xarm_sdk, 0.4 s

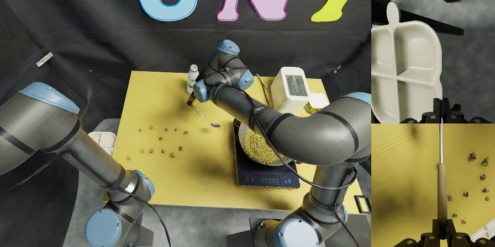R 552 46 167, -23 43 -87, -84 36 40, 12. L 397 574 -7, 1 -50 -86, -2 86 -50, 5. Camera -37 54 986, 50 1 -87, 5 -100 2
right.set_servo_cartesian([551.8, 45.8, 166.9, 155.3, 16.5, -120.5])
right.set_gripper_position(113)
left.set_servo_cartesian([396.9, 574.1, -7.3, -149.8, -0.2, -178.5])
left.set_gripper_position(51)

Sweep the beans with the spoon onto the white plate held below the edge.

right.set_servo_cartesian([499.2, 62.6, 106.2, 160.6, 0.2, -137.0])
right.set_gripper_position(0)
left.set_servo_cartesian([397.0, 574.2, -7.4, -149.8, -0.2, -178.5])
left.set_gripper_position(0)
